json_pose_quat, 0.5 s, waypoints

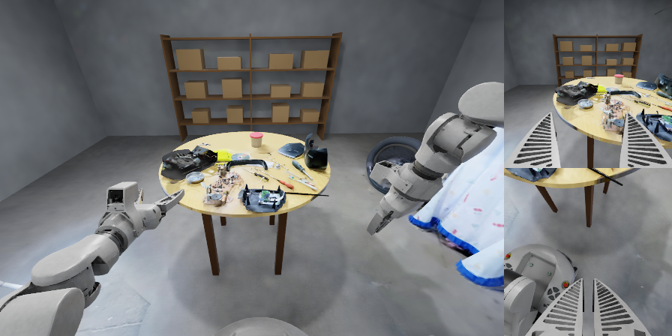R 321 -343 109, 19 9 -98, 43 -90 0, 16. L 387 312 203, 97 0 -24, 0 -100 0, 118. Base. Camera -121 24 590, 86 1 -51, 0 -100 -1
{"right": {"position": [0.321, -0.343, 0.109], "rotation": [0.024, -0.971, -0.217, -0.101], "gripper": 0.016}, "left": {"position": [0.387, 0.312, 0.203], "rotation": [0.001, 0.788, -0.001, 0.615], "gripper": 0.118}, "base": [0.000, 0.000, 0.000]}

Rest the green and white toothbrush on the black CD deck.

{"right": {"rotation": [0.025, -0.971, -0.216, -0.101], "gripper": 0.017}, "left": {"position": [0.387, 0.313, 0.203], "rotation": [0.000, 0.789, -0.001, 0.615]}, "base": [0.022, 0.011, 0.000]}
